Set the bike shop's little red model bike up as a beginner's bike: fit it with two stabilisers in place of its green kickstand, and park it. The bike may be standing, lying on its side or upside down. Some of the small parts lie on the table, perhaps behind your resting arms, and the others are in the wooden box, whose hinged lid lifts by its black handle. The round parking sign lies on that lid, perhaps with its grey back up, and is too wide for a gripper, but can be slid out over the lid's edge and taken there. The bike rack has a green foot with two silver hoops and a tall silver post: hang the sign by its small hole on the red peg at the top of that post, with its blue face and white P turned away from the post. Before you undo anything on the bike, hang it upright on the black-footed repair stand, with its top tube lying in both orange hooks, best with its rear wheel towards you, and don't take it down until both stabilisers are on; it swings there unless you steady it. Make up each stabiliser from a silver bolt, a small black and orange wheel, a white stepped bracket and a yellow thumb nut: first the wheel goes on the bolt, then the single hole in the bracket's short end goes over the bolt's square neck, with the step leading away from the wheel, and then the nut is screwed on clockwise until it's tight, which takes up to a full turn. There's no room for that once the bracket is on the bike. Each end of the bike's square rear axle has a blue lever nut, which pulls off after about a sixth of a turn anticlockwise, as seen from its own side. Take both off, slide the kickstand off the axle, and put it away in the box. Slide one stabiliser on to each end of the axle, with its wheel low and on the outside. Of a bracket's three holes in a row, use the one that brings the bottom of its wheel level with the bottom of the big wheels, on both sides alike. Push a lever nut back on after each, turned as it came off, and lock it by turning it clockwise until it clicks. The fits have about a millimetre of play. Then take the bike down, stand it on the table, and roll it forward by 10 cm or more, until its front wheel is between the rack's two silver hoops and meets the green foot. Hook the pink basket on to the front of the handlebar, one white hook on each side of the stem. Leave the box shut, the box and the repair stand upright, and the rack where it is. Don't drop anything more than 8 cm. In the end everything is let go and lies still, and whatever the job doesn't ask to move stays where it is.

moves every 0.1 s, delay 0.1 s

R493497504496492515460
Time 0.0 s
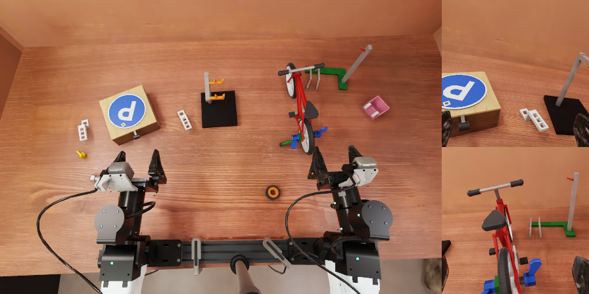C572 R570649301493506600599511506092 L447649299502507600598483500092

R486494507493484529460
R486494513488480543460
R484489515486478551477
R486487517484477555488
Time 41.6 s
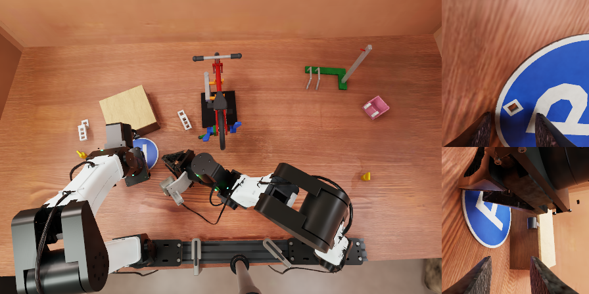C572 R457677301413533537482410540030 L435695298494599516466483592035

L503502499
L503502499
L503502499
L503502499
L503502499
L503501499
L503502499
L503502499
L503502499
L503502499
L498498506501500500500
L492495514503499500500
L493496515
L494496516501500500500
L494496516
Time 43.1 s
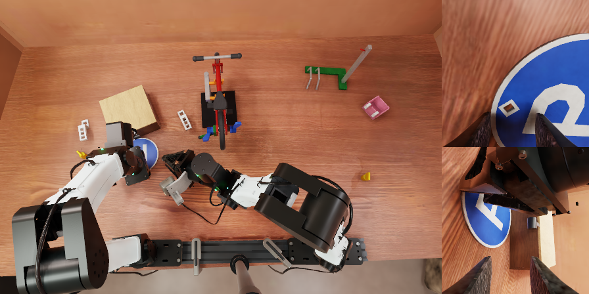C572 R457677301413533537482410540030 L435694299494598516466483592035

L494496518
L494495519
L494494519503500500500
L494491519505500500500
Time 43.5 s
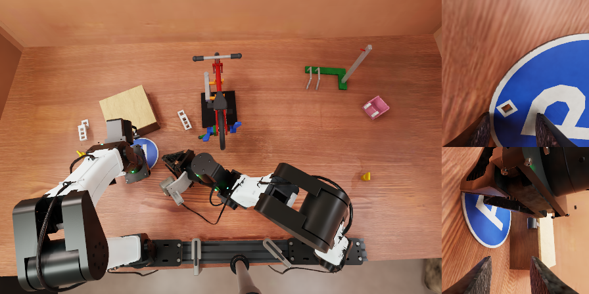C572 R457677301413533537482410540030 L435695299494599513465486593036

L494488520506500500500
L494488518506501500500
L494487518506500500500
L494488516505500500500
L495488514504500500500
L495488514504500500500
L495488513504500500500
L494489513504500500500
L494489513504500500500
L495489513504500500500
L495489513504500500500
L494489513504500500500
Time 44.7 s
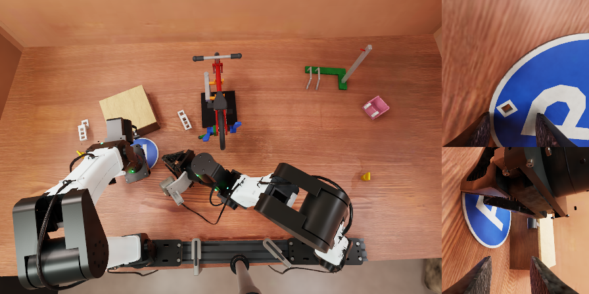C572 R457677301413533537482410540030 L435694299495599512465487593036

L494490513504500501500
L495491513505501501500
L495492513505500502500
L496493511504500502500
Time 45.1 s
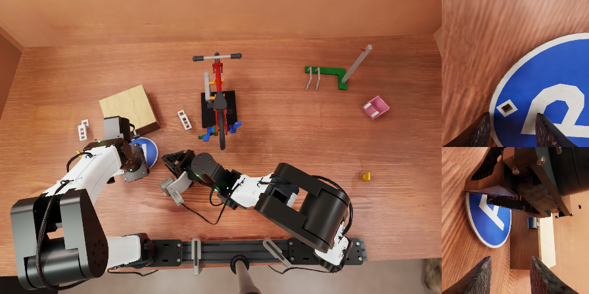C572 R457677301413533537482410540030 L435693300496599512466488593036

L497495509503500501500
L498497506
L498498503
hold
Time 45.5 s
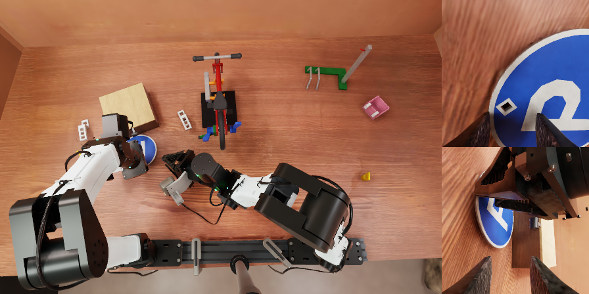C572 R457677301413533537482410540030 L434692302496599514466485593036

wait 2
L499498501
L499496502
L498492502
L498490502
L499489500
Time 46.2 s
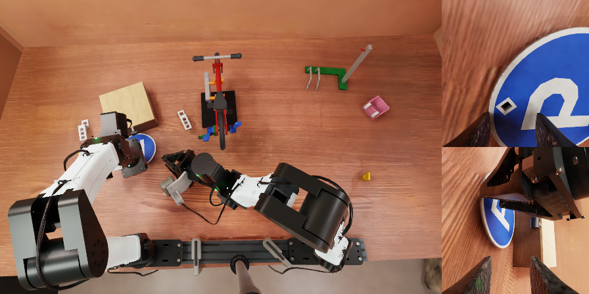C572 R457677301413533537482410540030 L433690304495599515466484593036

L500489499
L500488499
L500488500
L499489500
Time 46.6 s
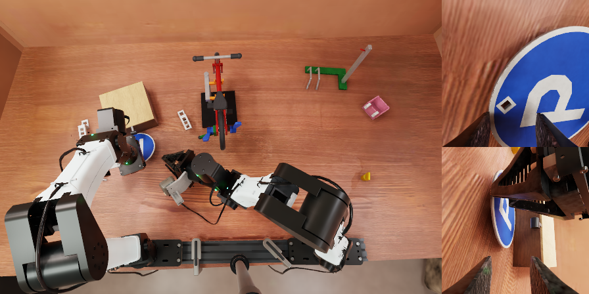C572 R457677301413533537482410540030 L433687304495599515466484593036

L499489500
L499490500
L499490500
L499491500
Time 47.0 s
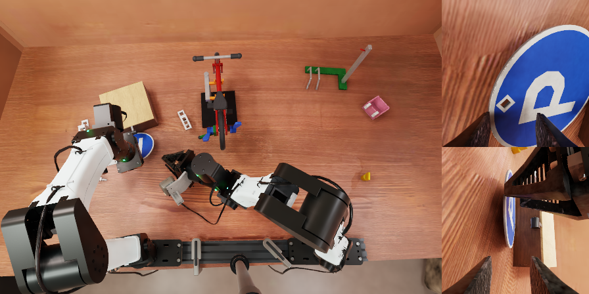C572 R457677301413533537482410540030 L433683306495599516466484592036

L500492499
L500495498
L501499496
L501502495
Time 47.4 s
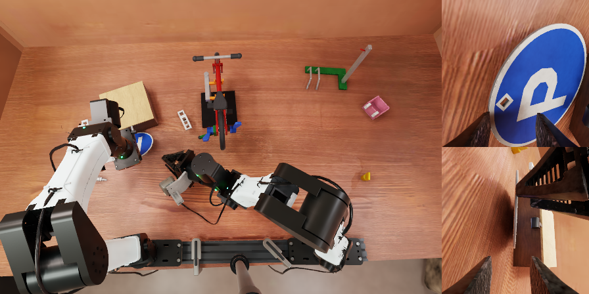C572 R457677301413533537482410540030 L432681307495598517466483592036

L501502494
L501502494
L501502494
L501502495
L501502495
L501502495
L501502495
L501503495
L501502495
L502502496
L502502496
L501502497
L501502497
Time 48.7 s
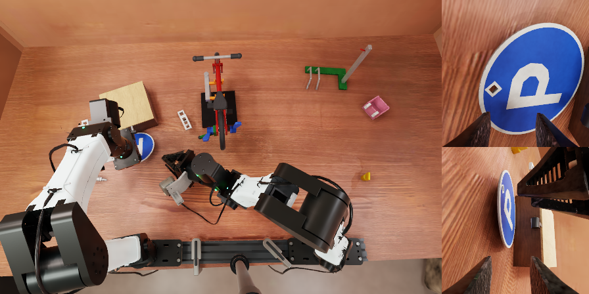C572 R457677301413533537482410540030 L432680307494598517466482592036

L501502497
L502502497
L501502498
L501502498
L501502498
L501502498
L501502498
L501502498
L501503502497515502500
L500504506494530504500
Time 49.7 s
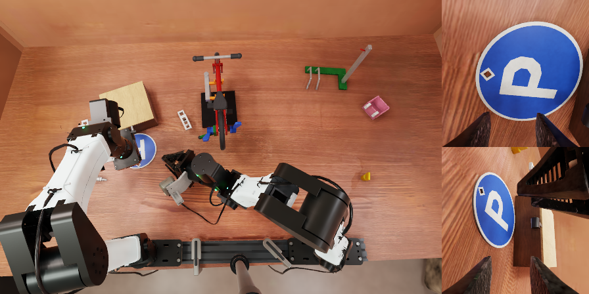C572 R457677301413533537482410540030 L432680307495599516467483593036

L499502514493544506500
L498497523495552506500
L497493528496555506500
L498492529496557506500
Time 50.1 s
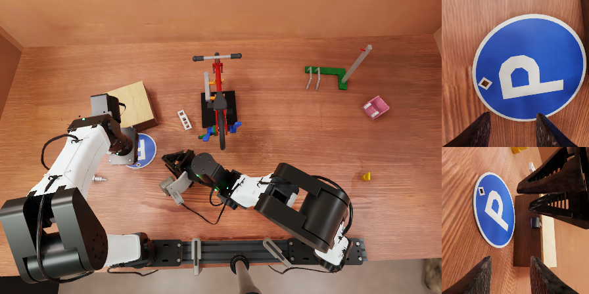C572 R457677301413533537482410540030 L431680310496599510512490599036

L498495529496557505500
L499496528496558505500
L499497527497557504500
L499497527497556503500
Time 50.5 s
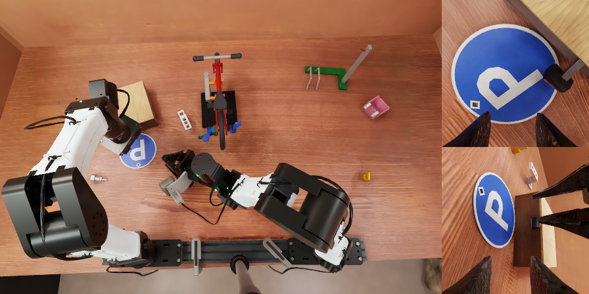C572 R457677301413533537482410540030 L430679316496600508556496583036

L500496525498550503500
L501496524498544502500
L501495520500532501500
L501494519502523501500
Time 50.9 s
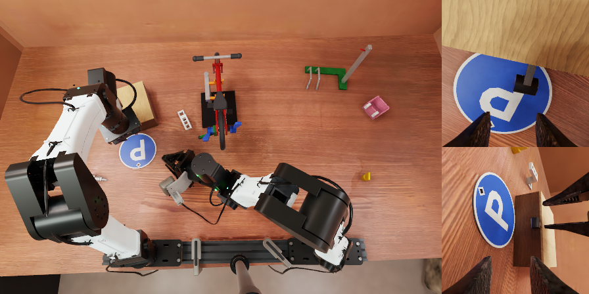C572 R457677301413533537482410540030 L428677321496600506587500549036

L503496513502514500500
L503498511501508499500
L503500509501505499500
L503500510501503499500
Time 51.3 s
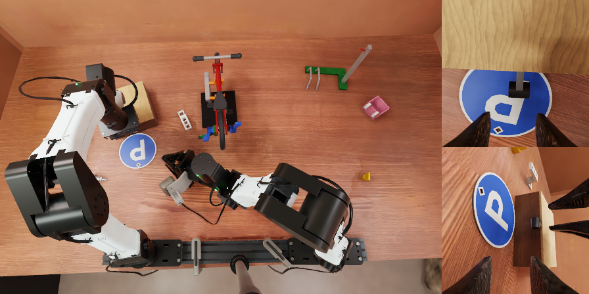C572 R457677301413533537482410540030 L428676323496600507593501537036

L503501509
L503501509
L503501506
L502501504
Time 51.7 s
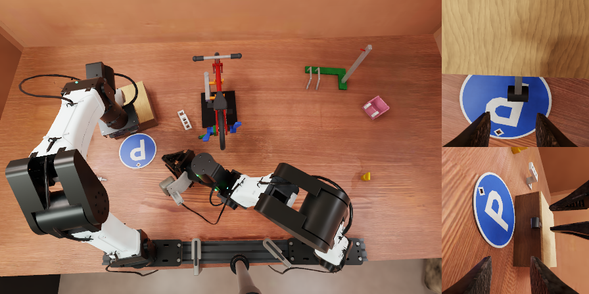C572 R457677301413533537482410540030 L428676324496600507593501536036

L502500502
L502500502
L502500501
hold
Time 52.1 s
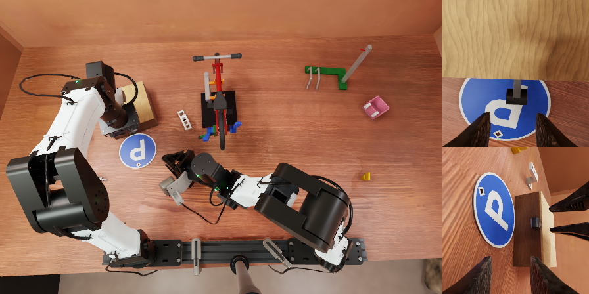C572 R457677301413533537482410540030 L428676325496600507593501536036

hold
hold
L501511499
L502521497499500499500
L501525498
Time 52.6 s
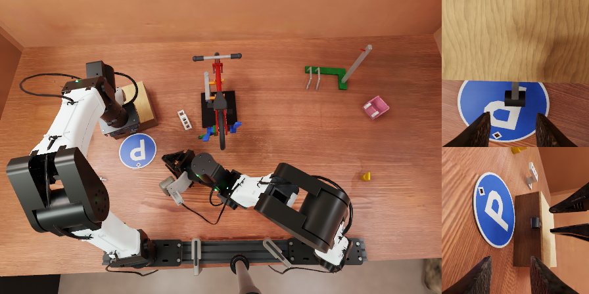C572 R457677301413533537482410540030 L428676326496600509594500535036

L502528493496500499500
L501523495
L500518496498500500500
L501514495
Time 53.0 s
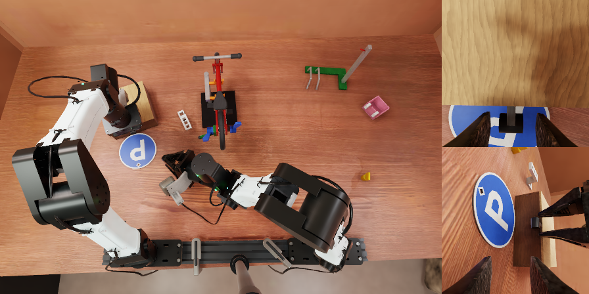C572 R457677301413533537482410540030 L428682328497599509594500535036

L501511492
L501510491
L501510491
L501510491
L501510491
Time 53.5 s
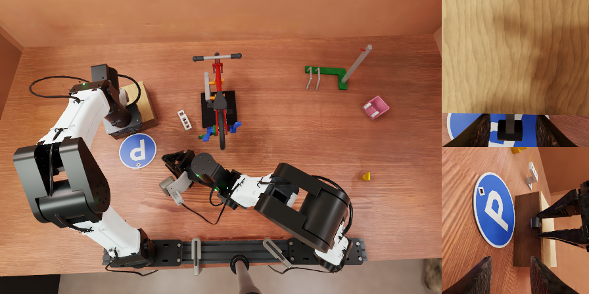C572 R457677301413533537482410540030 L428683328497600509594500535036

L501507493
L500504496
L500502498
hold
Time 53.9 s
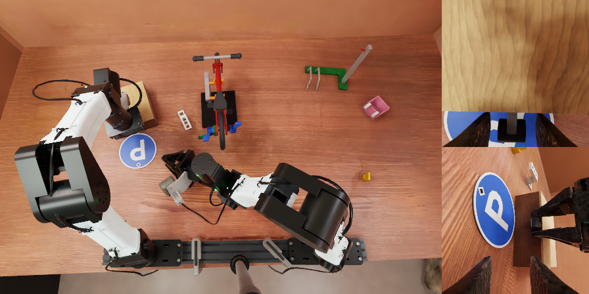C572 R457677301413533537482410540030 L428684326497600508594500535036

hold
L500500500501500500476
L500500500501500500476
L500499500500500500488
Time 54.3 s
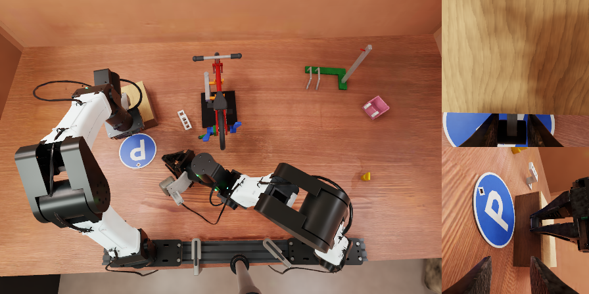C572 R457677301413533537482410540030 L428685326497600508594500535018

L500499500500500500494
L505494498502499501494
L510489496503497501494
L511489491503496501504
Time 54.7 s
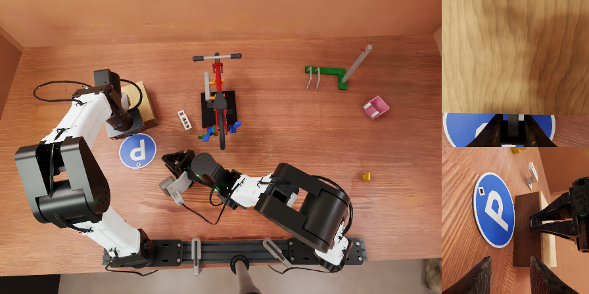C572 R457677301413533537482410540030 L428685326496600509593500536018

L511490488502495500500
L509496484499496500500
L508503480496496499500
L507504483496497499500
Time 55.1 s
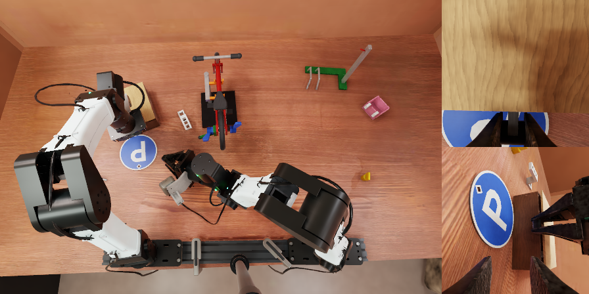C572 R457677301413533537482410540030 L430684324495599511592500539018

L505502486496497499500
L504499489497498499500
L503498490498498499500
L503498489498498499500
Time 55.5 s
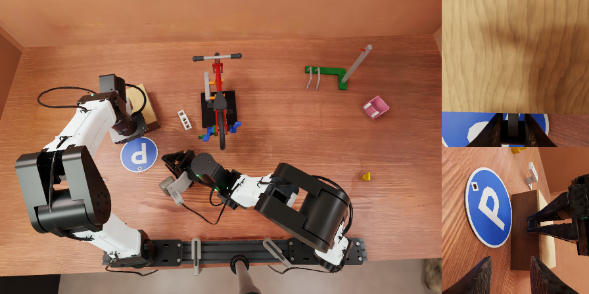C572 R457677301413533537482410540030 L431685324495599510592500540018

L503498489497498499500
L503498491498498499500
L502499494
L501499496
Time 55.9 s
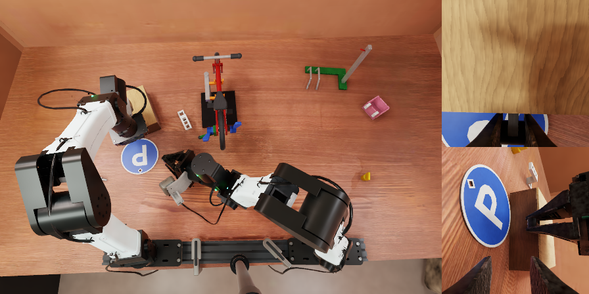C572 R457677301413533537482410540030 L432684322496599509591500541018

L500500498
hold
hold
hold
R504496498483508510500 L500500499499500500522
